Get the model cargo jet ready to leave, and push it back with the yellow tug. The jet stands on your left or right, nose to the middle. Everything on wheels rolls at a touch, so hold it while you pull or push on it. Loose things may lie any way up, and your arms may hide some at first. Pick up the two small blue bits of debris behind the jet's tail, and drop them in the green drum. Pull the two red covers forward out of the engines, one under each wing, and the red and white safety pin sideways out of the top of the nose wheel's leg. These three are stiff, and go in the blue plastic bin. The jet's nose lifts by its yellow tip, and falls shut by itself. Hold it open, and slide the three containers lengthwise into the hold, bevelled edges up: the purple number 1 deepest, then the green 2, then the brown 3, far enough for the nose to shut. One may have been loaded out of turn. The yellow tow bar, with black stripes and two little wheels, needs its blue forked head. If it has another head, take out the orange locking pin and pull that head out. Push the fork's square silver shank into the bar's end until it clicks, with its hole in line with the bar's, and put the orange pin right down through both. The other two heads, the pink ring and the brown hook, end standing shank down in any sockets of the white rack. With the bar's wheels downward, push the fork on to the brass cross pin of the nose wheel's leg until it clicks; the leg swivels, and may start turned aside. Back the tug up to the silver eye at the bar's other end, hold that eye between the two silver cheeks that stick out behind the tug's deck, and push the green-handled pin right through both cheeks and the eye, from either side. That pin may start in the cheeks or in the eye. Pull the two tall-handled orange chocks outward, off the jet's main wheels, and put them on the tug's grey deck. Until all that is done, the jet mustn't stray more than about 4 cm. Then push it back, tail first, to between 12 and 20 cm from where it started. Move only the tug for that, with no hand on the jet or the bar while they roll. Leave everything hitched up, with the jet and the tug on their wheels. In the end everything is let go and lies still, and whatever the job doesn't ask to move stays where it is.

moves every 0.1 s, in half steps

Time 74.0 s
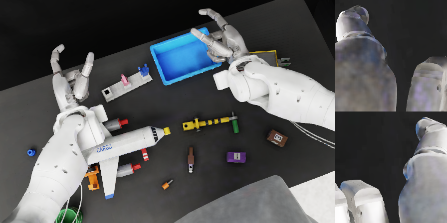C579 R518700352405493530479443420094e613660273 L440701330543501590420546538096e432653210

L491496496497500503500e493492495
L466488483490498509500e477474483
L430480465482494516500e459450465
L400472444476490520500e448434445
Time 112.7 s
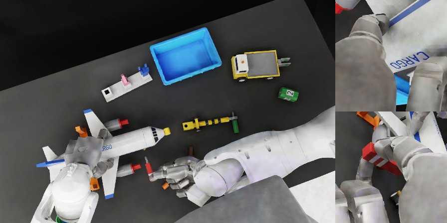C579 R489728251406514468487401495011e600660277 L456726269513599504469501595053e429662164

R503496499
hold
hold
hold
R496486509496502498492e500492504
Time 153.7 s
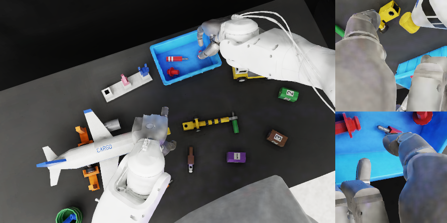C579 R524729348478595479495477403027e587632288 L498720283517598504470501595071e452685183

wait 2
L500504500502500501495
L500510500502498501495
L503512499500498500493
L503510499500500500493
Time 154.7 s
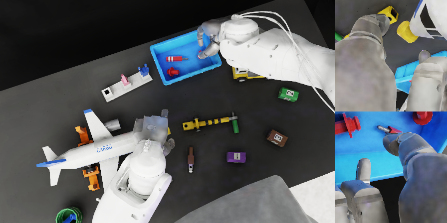C579 R524729348478595479495477403027e587632288 L498723283516599505469500595051e451684183

L502504501500500500493
L500506500500500500493
L500506500500500500493
L502508501500500500493
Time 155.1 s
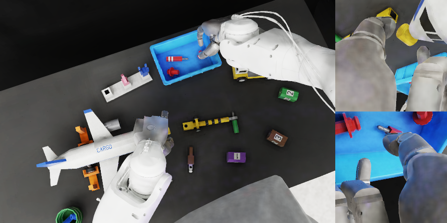C579 R524729348478595479495477403027e587632288 L498725283516599505469500595037e451684183

L502508501500500500493
L502506501
L502506501
L502506501
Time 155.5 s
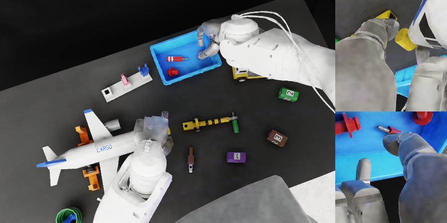C579 R524729348478595479495477403027e587632288 L498726283516599505469501595031e451684183

L502504501
L503500499501500498495
L503500499501500498495
L500500500500500500493
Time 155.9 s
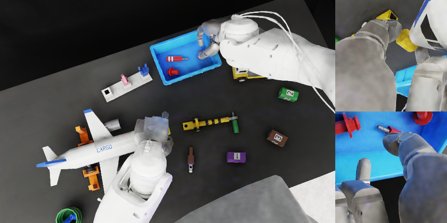C579 R524729348478595479495477403027e587632288 L498727283516599505469500595024e451684183

L500500500500500500493
L500500500500500500493
L500500500500500500493
L500500500500500500495
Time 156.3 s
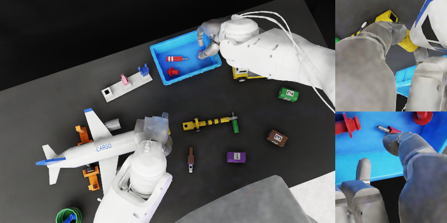C579 R524729348478595479495477403027e587632288 L498727283516599505469500595016e451684183

L500500500500500500495
L500500500500500500495
L500500500500500500495
L500500500500500500507
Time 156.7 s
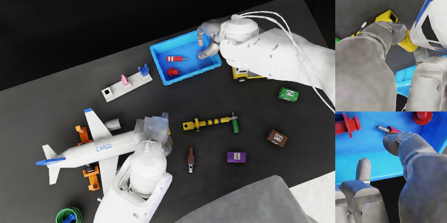C579 R524729348478595479495477403027e587632288 L498727283516599505469500595016e451684183

hold
hold
hold
L504488502502500496500
L506476502503500493500
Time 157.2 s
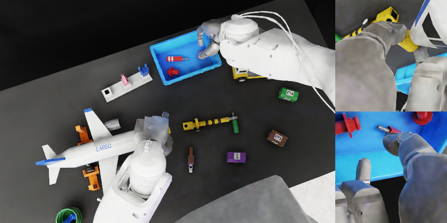C579 R524729348478595479495477403027e587632288 L499725283518598506469500595016e451684183

L506474501504500491500
L504478500501500492500
L502478501501500492500
L500476500503500493500
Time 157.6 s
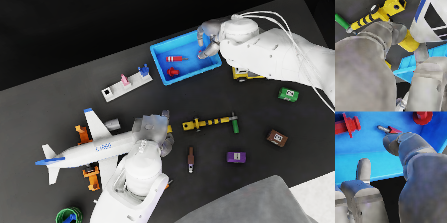C579 R524729348478595479495477403027e587632288 L500719284524597508469500595016e451684182

L498474499503500493500
L498476499503500493500
L496478498501500492500
L493476497502500490500
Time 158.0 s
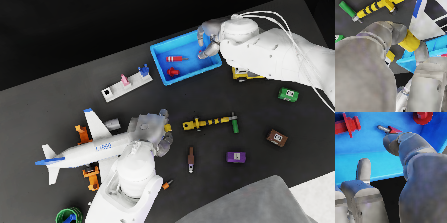C579 R524729348478595479495477403028e587632288 L499714283530595510469500595016e450684180

L491474496504500491500
L493478497503500493500e504504485
L489480495503500493500e507504483
L488480493502500490500
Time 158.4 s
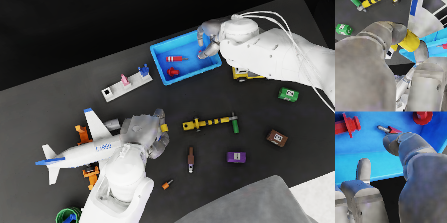C579 R524729348478595479495477403028e587632288 L496709283536592512469500595016e449683177

L485480494502500490500
L487482494503500493500
L485484494503500493500
L482486492501500492500
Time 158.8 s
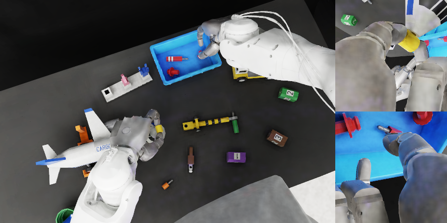C579 R524729348478595479495477403028e587632288 L493705281542590514468500595015e447682173

L479486493501500492500
L481488494503500493500
L482490492503500493500
L478492491502502490500e496494479
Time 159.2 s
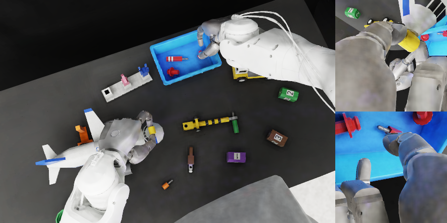C579 R524729348478595479495477403028e587632288 L488702280548587516469500595015e445680170

L477492492504502491500
L480494491503500493500
L489496495
L491500496502500496500
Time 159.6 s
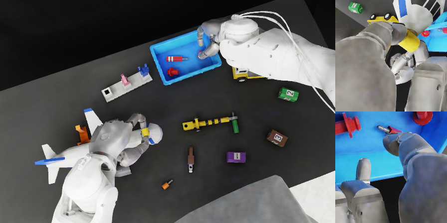C579 R524729348478595479495477403028e587632288 L485701278551584517469500595015e444679166

L485500494502500494500
L485500496501500494500
L486500496
L487500494502500496500
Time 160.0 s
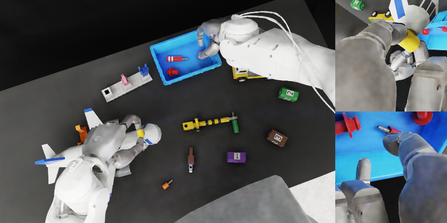C579 R524729348478595479495477403028e587632288 L481701277554582518469500595015e443677164

L489500495
L491500496502500496500
L494500498
L494500498
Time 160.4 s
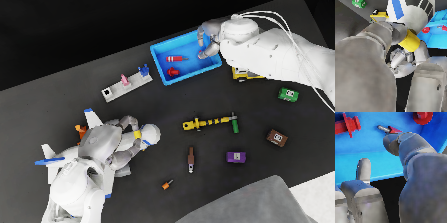C579 R524729348478595479495477403028e587632288 L480701277556581518469500595015e442676163

L492500499502500496500
L492502499
L494502498
L494502498502500496500
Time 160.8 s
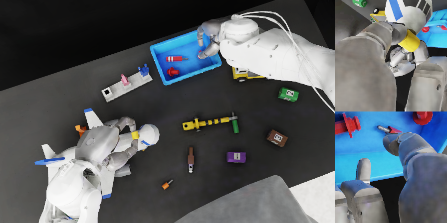C579 R524729348478595479495477403028e587632288 L478702276558579519469500595015e442676162

L493502497
L493502497
L494502499501500498500
L494502499
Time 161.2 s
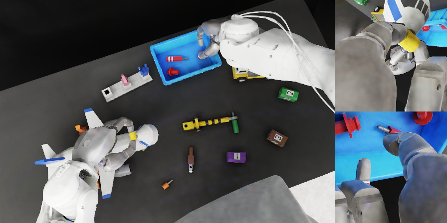C579 R524729348478595479495477403028e587632288 L477702276559578519469500595015e441675161

L494502498501500498500
L494502498500500496500
L493502497
L494502498
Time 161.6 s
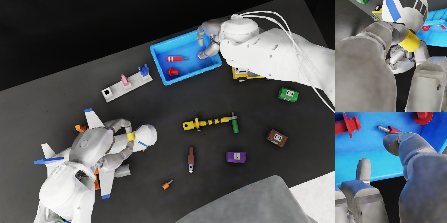C579 R524729348478595479495477403028e587632288 L475703275561577519469500595015e441675160

hold
hold
hold
hold
R500500500500500500518
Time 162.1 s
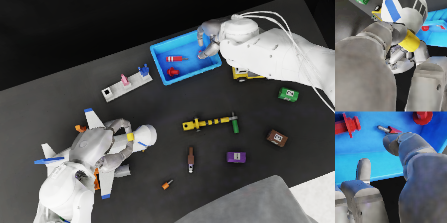C579 R524729348478595479495477403032e587632288 L475703275561577519469500595015e441675160

R500500500500500500518
R500500500500500500508
hold
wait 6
R504498495e506498501
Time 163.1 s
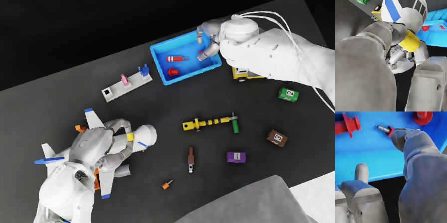C579 R524729348478595479495477403044e588632288 L475703275561577519469500595015e441675160

R513494484497500501500e529494499
R523484471497500503500e553490499
R528472460496500505500e572484494
R526454461499498508500e582484487
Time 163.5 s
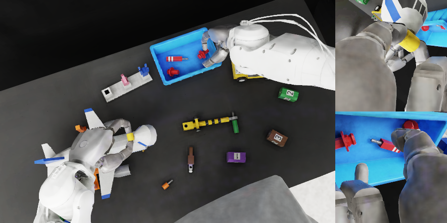C579 R529724340475594476497475403044e600629287 L475703275561577519469500595015e441675160

R519442460502496510500e584484482
R514438467504498511500e577486479
R510444476507498509500e561490480
R507464488507498505500e536494487
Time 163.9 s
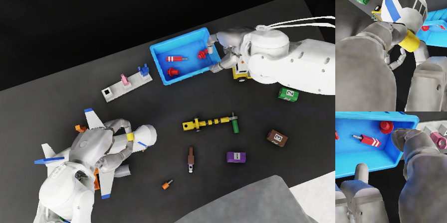C579 R531712334469593479501478402044e614627283 L475703275561577519469500595015e441675160

R503486497e513498495
hold
hold
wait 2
R499504497e500504500
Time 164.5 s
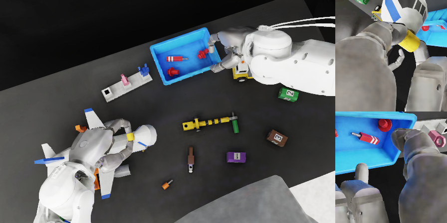C579 R531711333469593480501479402044e616627282 L475703275561577519469500595015e441675160

R497514488498500504500e505512498
R496526474495500507500e511524494
R495536461495498511500e517534490
R495544450494498513500e522540485
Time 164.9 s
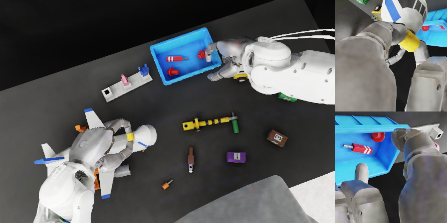C579 R530717327463590477503477403044e618632281 L475703275561577519469500595015e441675160

R499548443494500515500e526546481
R502548435495500517500e533550473
R506546431495502517500e536550468
R511542429497504518500e541548461
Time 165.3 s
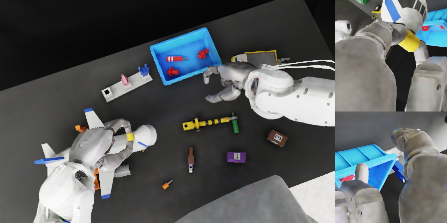C579 R530726313451584475506475403044e625643274 L475703275561577519469500595015e441675160

R517536429498504519500e543544455
R526530430499504517500e545536452
R530522435502504516500e546528448
R533514438503506514500e545520445
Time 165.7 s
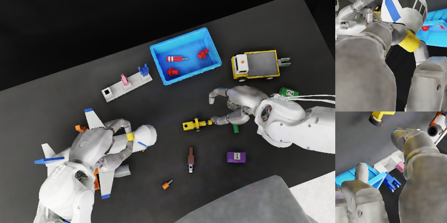C579 R535731299439576478506477403044e635650264 L475703275561577519469500595015e441675160

R537508440505506513500e544510447
R540502443508504512500e541500450
R539496445507502509500e538494453
R537490450508502508500e534488456
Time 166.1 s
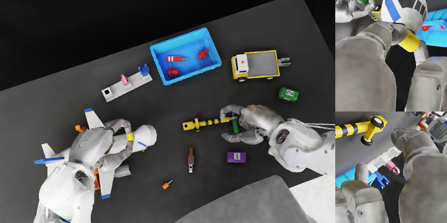C579 R543730287432572485505484401044e644650253 L475703275561577519469500595015e441675160

R535486454510502507500e529484463
R529486458508498506500e526480470
R525484463507498505500e521480476
R521484467507498503500e517480481
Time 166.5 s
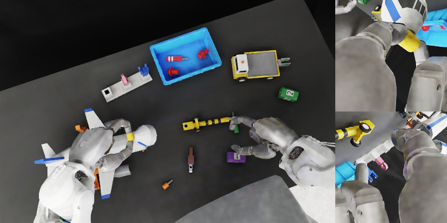C579 R548726279429570489506491401044e649646247 L475703275561577519469500595015e441675160

R514488473507496503500e512484488
R509490480e508488492
R505494489e504492495
R502500494e502498496
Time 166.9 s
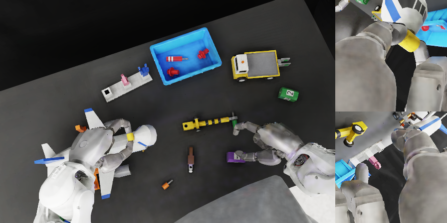C579 R550724276428569490508494400044e650644245 L475703275561577519469500595015e441675160

hold
hold
hold
hold
R503506497502500501500e500504496
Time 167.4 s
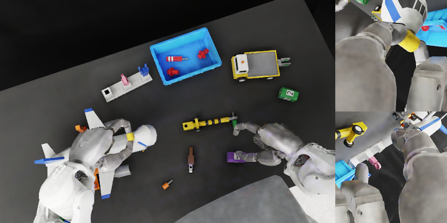C579 R550724276428569490508494400044e650644245 L475703275561577519469500595015e441675160

R513522490504502502500e501514487
R523540477504506500500e501524477
R534552467505508498500e504528465
R543554462503508497500e505526459
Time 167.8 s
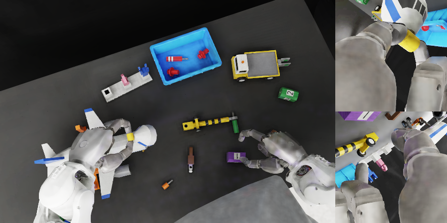C579 R556733271428570497503499400044e651648240 L475703275561577519469500595015e441675160

R542546464503508497500e506518461
R529528473501506498500e503510473
R510510487e503504488
R502502496
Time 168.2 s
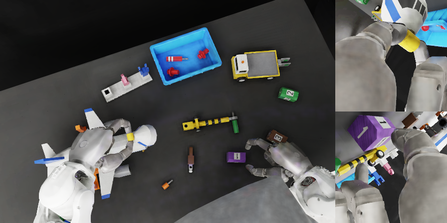C579 R561738267429571500499499400044e652651235 L475703275561577519469500595015e441675160

hold
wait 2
R498506499
R496512500
R494510499
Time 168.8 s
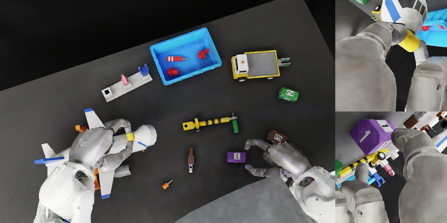C579 R561739267429571500499499400044e651652234 L475703275561577519469500595015e441675160

R494508498
R496510498
R496508498e499514478
R496506498e500514476
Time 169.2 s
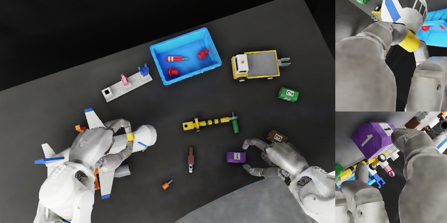C579 R560741267429570500500500400044e651655231 L475703275561577519469500595015e441675160

R498508495
R496506498501500498496
R496506498
R498508499
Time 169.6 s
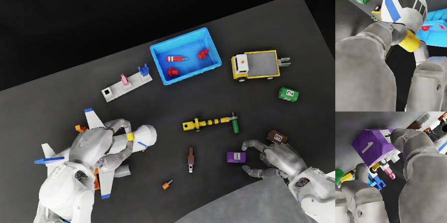C579 R559742266430571500499500400043e650656229 L475703275561577519469500595015e441675160

R498508499
R496506498e498512480
R496506498e497512477
R498508495
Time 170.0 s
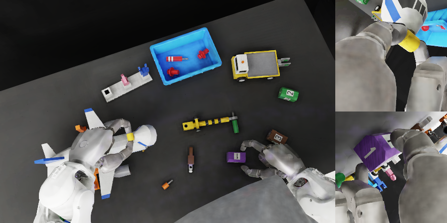C579 R559744266430571500499500400043e650658227 L475703275561577519469500595015e441675160

R496506498
R496506498
R498504499502500501460
R500502500502500501460
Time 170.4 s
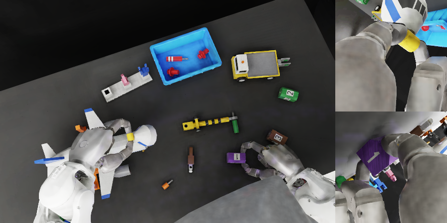C579 R558745266430571501499501400026e649659226 L475703275561577519469500595015e441675160

R500500500500500500477
R500500500500500500477
R500500500500500500477
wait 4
R497488501496500500490
R495476502494498499490
R496474500494498498490
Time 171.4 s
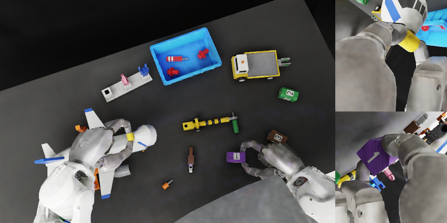C579 R557741266430571498500498400026e650657228 L475703275561577519469500595015e441675160

R497476501494500498490
R499486502
R492488503489498500490
R483482504479496498490
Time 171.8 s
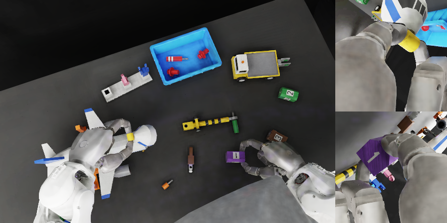C579 R556737266430571492501490401026e651654230 L475703275561577519469500595015e441675160

R487484505486498498490
R487488505486498498490e501498503
R481486505482498497490
R481488503484498497490
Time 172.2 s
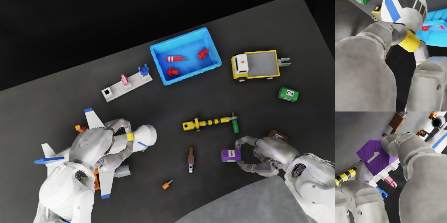C579 R552734267432571482502477403026e651653232 L475703275561577519469500595015e441675160

R480490507486498498490
R477490508484498497490
R475488507482498497490
R484490506489498500490
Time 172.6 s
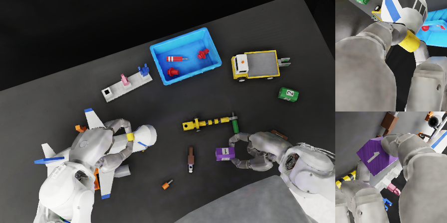C579 R548732268434569472503466406026e650655234 L475703275561577519469500595015e441675160

R484492506489498500490
R476492505484498497490
R475490509486498498490
R475492509486498498490
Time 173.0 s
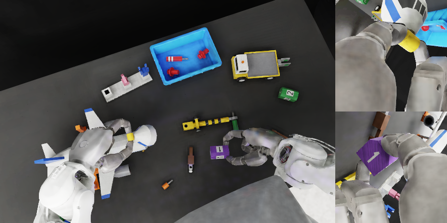C579 R543731270435567463504455411026e648659235 L475703275561577519469500595015e441675160

R473494508484498497490
R473492508483498499490
R482494505489498500490
R481496505492498499490
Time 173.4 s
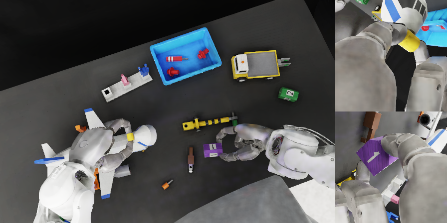C579 R538729271437563455505446416026e644664236 L475703275561577519469500595015e441675160

R475496507486498498490
R473494508485498500490
R475494507487498499490
R473496506486498498490e477512527
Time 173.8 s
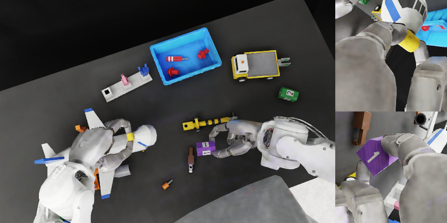C579 R533729272438559448506437423026e639669239 L475703275561577519469500595015e441675160

R473496506486498498490e476510531
R474494510487498499490
R481496505490498498490
R481496505490498498490
